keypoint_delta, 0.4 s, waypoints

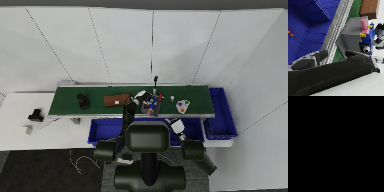R 149 1194 455, -58 56 59, -32 -82 47, 35, tips -6 120 172, -8 174 178, -15 118 112, -34 121 109, -54 124 107. L 42 1145 623, 82 53 -21, 25 0 97, 22, tips 5 130 166, 8 173 170, 20 125 109, 38 127 108, 58 129 106. Camera 1270, -2 86 51, 100 2 0

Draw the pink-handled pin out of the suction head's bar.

R443484525522510508496501499i500500500 L500500500495500479505500521t500500500i500500500
